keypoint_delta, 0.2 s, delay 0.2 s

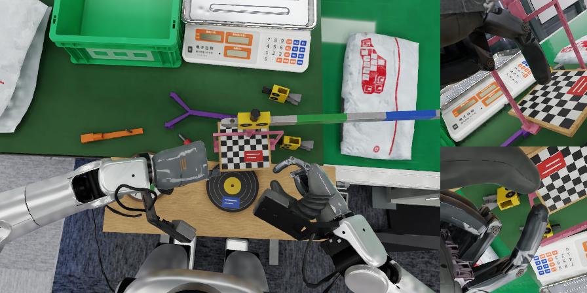R 102 661 80, -67 72 17, 26 2 97, 13, tips 63 144 96, 66 138 130, 26 100 80, 22 99 84, 8 124 87. L -42 758 91, 33 93 19, -91 36 -22, 66, tips 47 -114 134, 25 -156 151, -11 -109 87, -17 -112 85, -26 -133 88. Camera 908, 0 98 20, 100 0 0

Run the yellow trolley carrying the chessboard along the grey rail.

R461424521529519538519508515t497503494i499495498 L500500500496501499504498501t500500500i500501500
